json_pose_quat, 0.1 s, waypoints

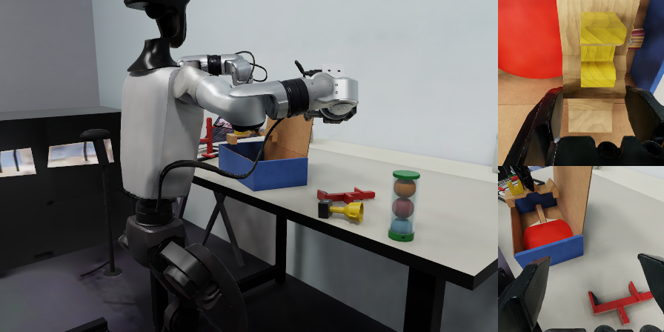R 246 -273 206, 58 73 -36, 78 -62 -1, 73. L 321 68 136, 20 -6 -98, 31 95 1, 48. Camera -491 -902 317, 62 75 -23, 77 -64 0
{"right": {"position": [0.246, -0.273, 0.206], "rotation": [0.249, -0.744, -0.356, -0.508], "gripper": 0.073}, "left": {"position": [0.321, 0.068, 0.136], "rotation": [0.102, 0.154, 0.983, -0.013], "gripper": 0.048}}

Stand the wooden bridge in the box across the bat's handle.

{"right": {"position": [0.247, -0.302, 0.185], "rotation": [0.184, -0.782, -0.426, -0.416], "gripper": 0.074}, "left": {"position": [0.323, 0.066, 0.102], "rotation": [0.103, 0.151, 0.983, -0.014], "gripper": 0.003}}
